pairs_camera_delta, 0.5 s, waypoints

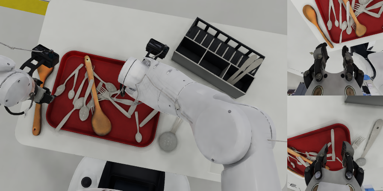R 21 -58 950, 12 -6 99, 88 46 -8, 44. L -300 -5 816, 3 10 99, 88 47 -8, 45. Camera 998, 0 -17 -99

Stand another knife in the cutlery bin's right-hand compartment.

R: position x=-9 y=-3 z=+4 rotation rx=-4.1 ry=-2.6 rz=-0.1 grip=+1 | L: position x=+0 y=-1 z=+0 rotation rx=+0.1 ry=+0.0 rz=+0.1 grip=+1
